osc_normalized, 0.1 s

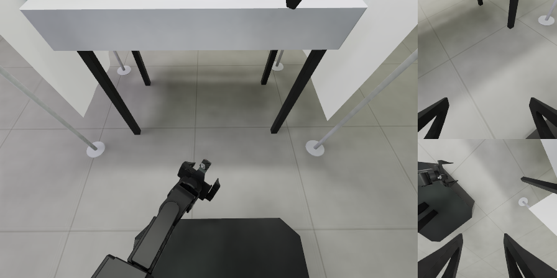R 562 -122 132, 0 1 -100, 76 -64 0, 51. L 445 44 -377, 68 -37 -63, -56 -82 -12, 99. Base. Camera 217 26 274, 49 0 -87, -1 -100 -1

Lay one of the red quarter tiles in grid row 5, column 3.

[0.000, 0.000, 0.000, 0.000, 0.000, 0.000, -0.02, 0.000, 0.000, 0.000, 0.000, 0.000, 0.000, -0.98, 0.030, 0.006, 0.000]
